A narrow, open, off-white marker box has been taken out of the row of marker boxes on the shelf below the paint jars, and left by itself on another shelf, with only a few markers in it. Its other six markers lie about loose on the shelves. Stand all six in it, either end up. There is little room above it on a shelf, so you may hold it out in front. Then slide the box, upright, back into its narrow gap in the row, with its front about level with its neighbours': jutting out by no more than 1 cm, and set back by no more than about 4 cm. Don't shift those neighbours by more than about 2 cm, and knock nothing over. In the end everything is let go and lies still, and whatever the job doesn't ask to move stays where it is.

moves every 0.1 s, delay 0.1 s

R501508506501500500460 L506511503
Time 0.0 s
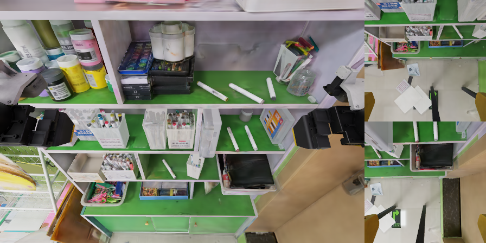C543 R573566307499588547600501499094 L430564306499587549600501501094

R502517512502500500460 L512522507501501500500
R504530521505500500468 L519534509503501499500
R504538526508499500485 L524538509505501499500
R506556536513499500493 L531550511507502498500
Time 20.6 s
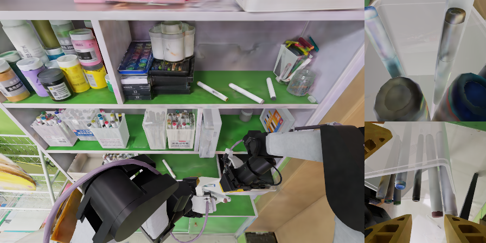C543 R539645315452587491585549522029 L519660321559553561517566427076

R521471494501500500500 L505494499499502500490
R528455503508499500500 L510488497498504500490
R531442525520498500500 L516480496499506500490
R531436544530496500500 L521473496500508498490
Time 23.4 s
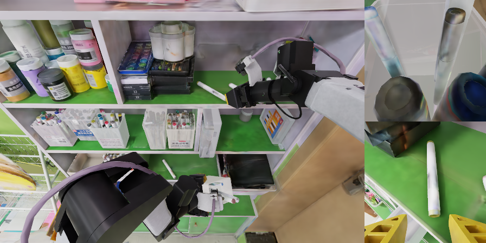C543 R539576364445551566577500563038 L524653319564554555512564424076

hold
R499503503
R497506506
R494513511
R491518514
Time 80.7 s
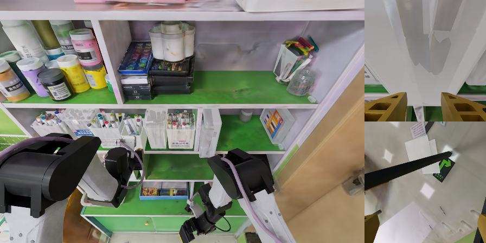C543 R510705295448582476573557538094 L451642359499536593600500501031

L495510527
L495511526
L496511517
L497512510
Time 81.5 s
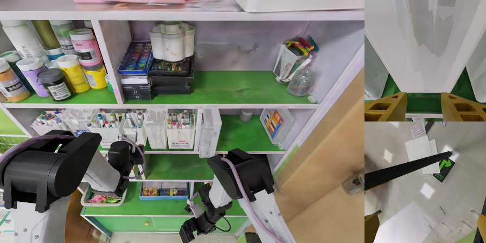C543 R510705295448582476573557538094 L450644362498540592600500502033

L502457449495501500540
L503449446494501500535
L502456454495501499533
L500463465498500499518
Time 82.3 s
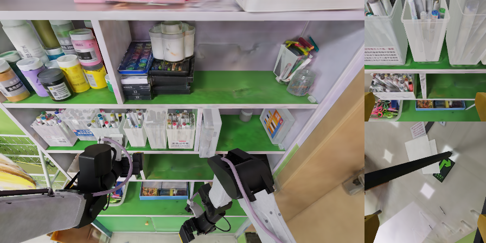C543 R510705295448582476573557538094 L450621337500548588600500500093

L500508497
L500508497
L500507498
L500506499
L500505499
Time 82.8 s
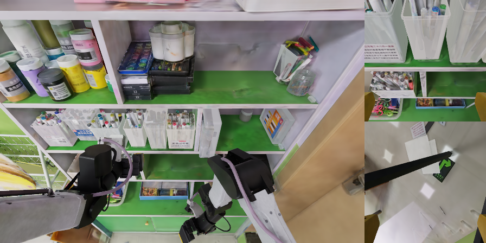C543 R510705295448582476573557538094 L450622337500549587600500500093

L500505499
L500505499
L500504500
hold
hold
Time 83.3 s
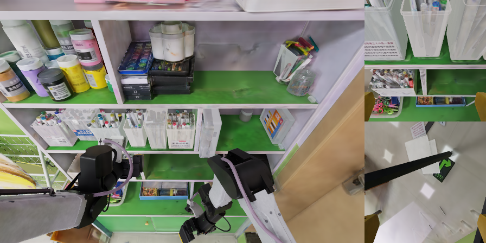C543 R510705295448582476573557538094 L450623336500550587600500501093

hold
hold
hold
hold
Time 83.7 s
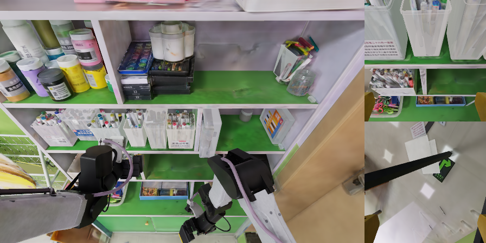C543 R510705295448582476573557538094 L450624336500550587600500501093

hold
hold
hold
hold
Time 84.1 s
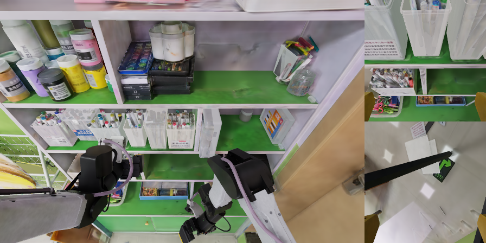C543 R510705295448582476573557538094 L450624336500550587600500501093

hold
hold
hold
hold
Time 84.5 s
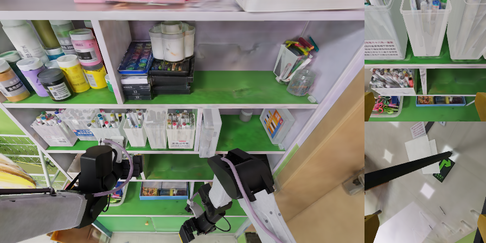C543 R510705295448582476573557538094 L450624336500550587600500501093

done
